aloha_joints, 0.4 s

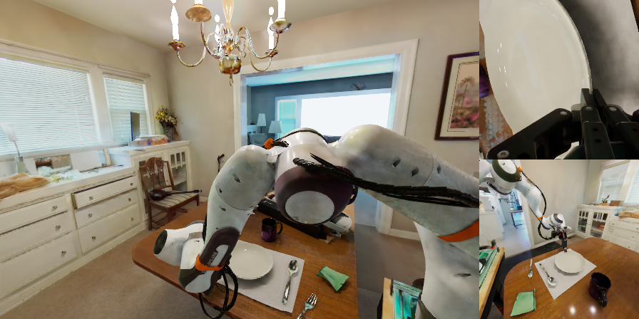R joints 38 58 -25 -91 -20 121 45, 592 29 36, -14 -70 -70, 16 69 -71, 4. Camera 147 516 627, 60 -77 -21, -79 -61 -1
[0.659, 1.017, -0.438, -1.581, -0.344, 2.105, 0.786, 0.04]

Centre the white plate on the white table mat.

[0.663, 1.009, -0.442, -1.558, -0.350, 2.040, 0.773, 0.00]
